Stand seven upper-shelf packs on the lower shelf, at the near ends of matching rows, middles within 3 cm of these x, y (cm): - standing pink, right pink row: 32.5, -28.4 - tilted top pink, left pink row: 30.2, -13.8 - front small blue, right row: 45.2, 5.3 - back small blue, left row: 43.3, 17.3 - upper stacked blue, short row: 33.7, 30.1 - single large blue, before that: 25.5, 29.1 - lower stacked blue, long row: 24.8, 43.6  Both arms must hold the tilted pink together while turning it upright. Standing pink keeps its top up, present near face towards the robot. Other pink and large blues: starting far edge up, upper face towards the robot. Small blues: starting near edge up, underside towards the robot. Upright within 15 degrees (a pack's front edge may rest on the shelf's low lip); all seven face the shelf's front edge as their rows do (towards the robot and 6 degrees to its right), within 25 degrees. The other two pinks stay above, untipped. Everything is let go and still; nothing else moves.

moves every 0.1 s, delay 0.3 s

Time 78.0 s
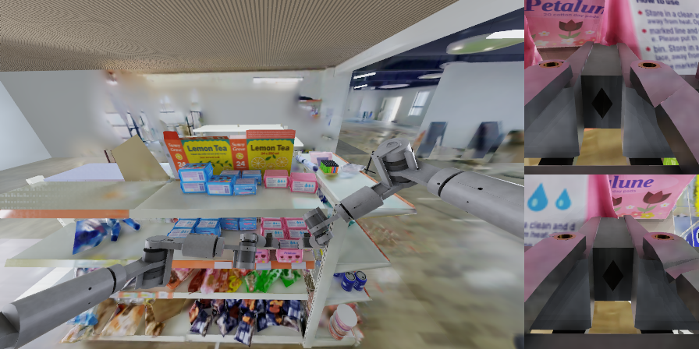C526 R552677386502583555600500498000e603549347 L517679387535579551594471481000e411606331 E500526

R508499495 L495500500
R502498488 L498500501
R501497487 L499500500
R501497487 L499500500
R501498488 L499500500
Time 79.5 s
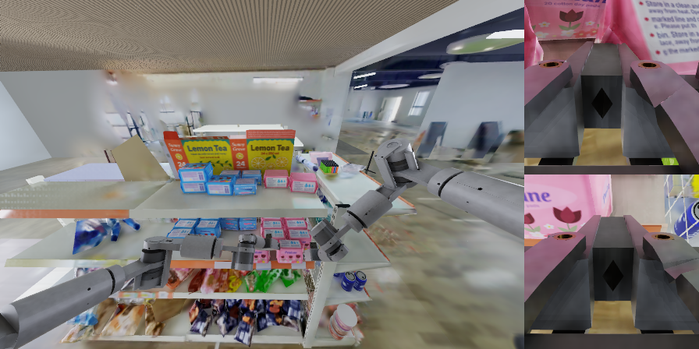C526 R551674373500584555600501499000e600548351 L515678390536579550593470480000e408605335 E500526

R501499498 L514499500
R500499498 L515499499
R500498499 L515500499
R500498499 L514500500
R500499499 L513500499e511492501
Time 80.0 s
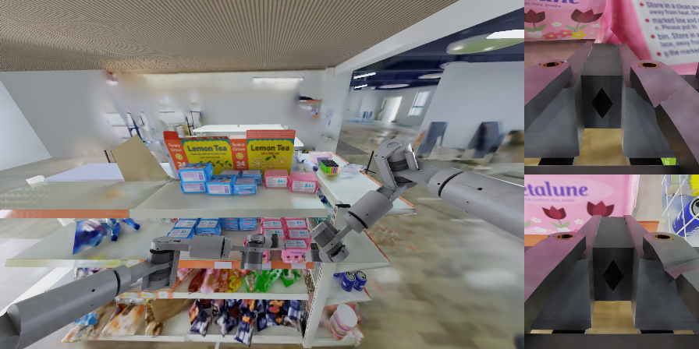C526 R552673372500584555600501499000e600548351 L523678390536579550593470480000e416603333 E500526

R500499499 L511500499e508491502
L509499500
R500499498 L499499499
R501499497 L490499497
R501498494 L490500492501500499500
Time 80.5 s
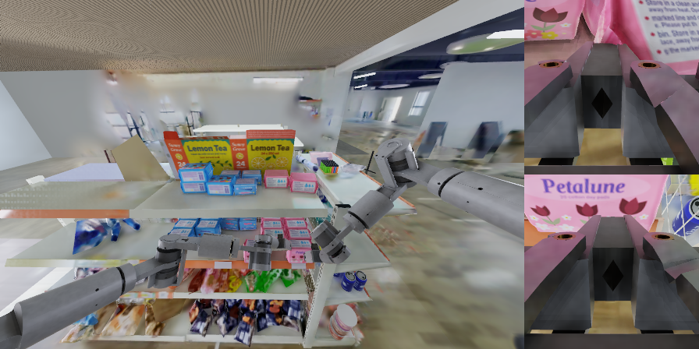C526 R552673371500584555600501499000e599548351 L529678389536579550593470480000e421601333 E500526

R501497491 L494501488
R500497489499499501500 L495502487502501500500e491502502
R500497489 L495501487503501500500e492501502
R501497490e496494499 L495500488
R501497490499500500500 L495499488502500499500
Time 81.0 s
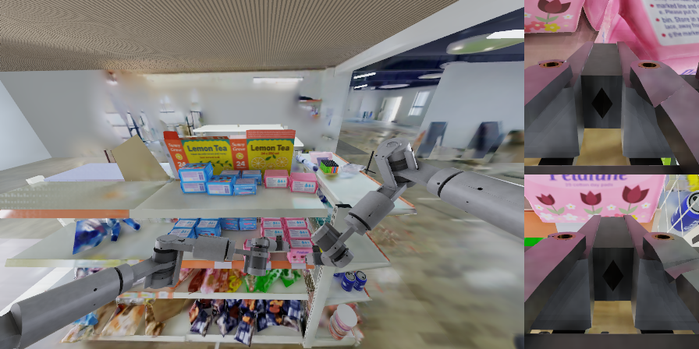C526 R552672366499584554600501499000e599548351 L526677385538577551593469479000e418602333 E500526

R500497489 L495500487
R501496495498499501500 L493505491505501500500
R503495500496499502500 L491507495508501499500
R504495503496499502500 L489509495508501499500
R504495503497499502500 L489509495508501499500
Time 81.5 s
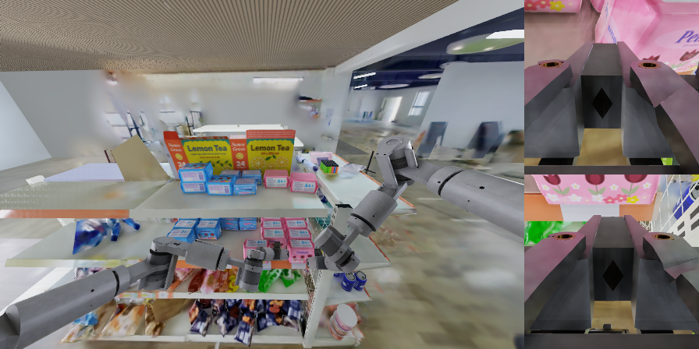C526 R551670361497585552600503501000e599545350 L523677379539573556592469476000e413606333 E500526

R503496502496500502500 L489508495507501499500
R503496503496500502500e513485498 L488508496507501499500
R503495503497499502500e512485497 L488508497508501499500
R503495503497499502500 L489508496508502499500
R503496503496500502500 L489507496507502499500
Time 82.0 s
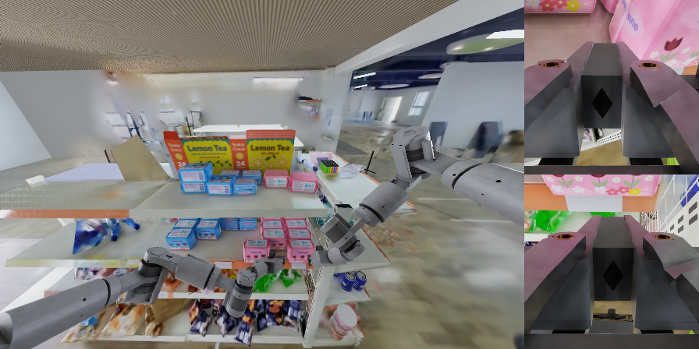C526 R552668361492589545600508502000e607539350 L518681377542563565591471470000e406613329 E500526

R502497502 L487506497505501500500
R501498501 L486504498
R501499501499499500500 L486502499502500500500
R501499501 L486502499
R501499501499500501500 L486503499502500500500
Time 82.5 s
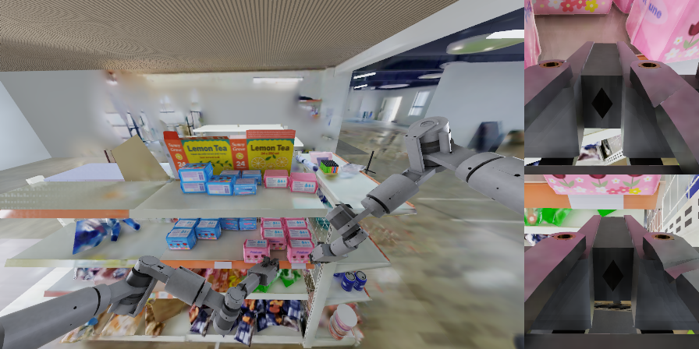C526 R553666362490591541599510502000e613535349 L511684375544556570590473465000e399618325 E500526

R501499501 L486502499
R502499502e500493498 L486502499502500499500
R501499501499500501500e499492498 L486502499
L486502499
L486501500
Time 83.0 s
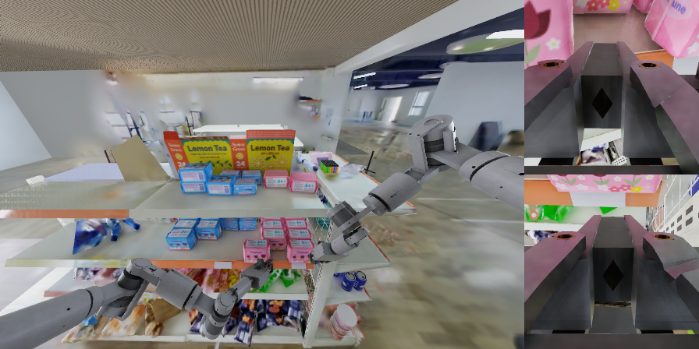C526 R554666362489592539599511503000e614533348 L504685375545553572589474464000e392620325 E500526

L485500500
L486501500
L486501500
L486500500
L485500500
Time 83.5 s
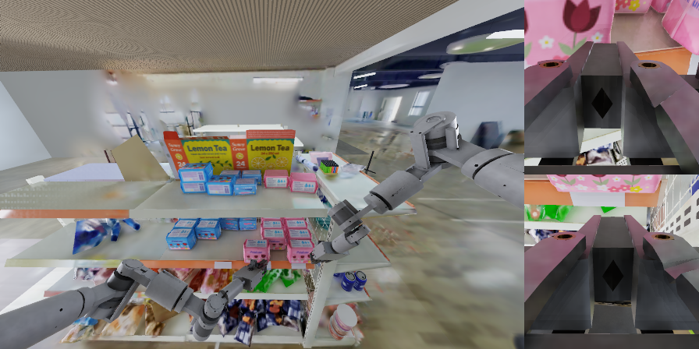C526 R554665362488592538599512503000e615532348 L496685375545552573589474464000e385620324 E500526

L486500500
L486501500
Re495496499 L486501500
Re494495499 L485500500
L486500500
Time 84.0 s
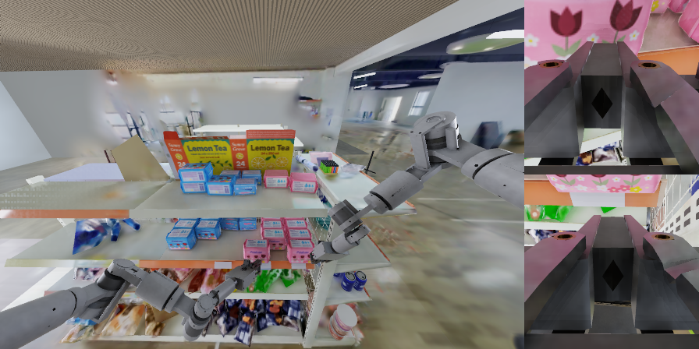C526 R554665362488592538599512503000e614531348 L489685375545552573590474464000e378620324 E500526

L486501500
L486500500
L485500500
L486500500
L486501500
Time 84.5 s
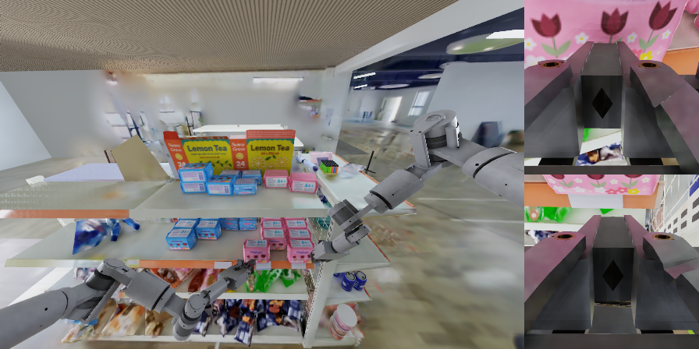C526 R554665363488592538599512503000e614530348 L481685375544552573590474464000e370619324 E500526

L486501500
L486500500
L487500500
Re495496499 L488500500
Re494495499 L490500500
